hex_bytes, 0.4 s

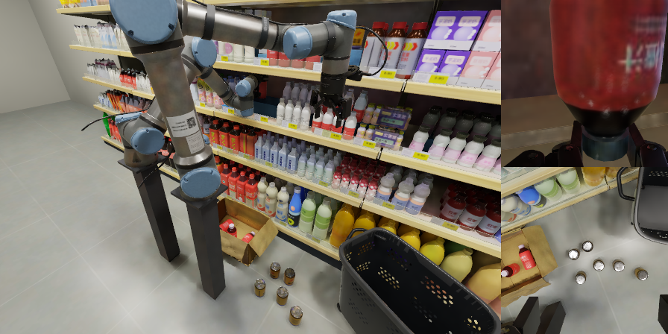R 270 289 742, 9 99 11, 55 4 -83, 88. L 73 259 1466, 37 -7 93, -93 0 37, 33. Camera 1298, 0 54 84, 100 0 0

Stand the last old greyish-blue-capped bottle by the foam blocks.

7633C9ADB89A77F8390007928004A5803808808FFF
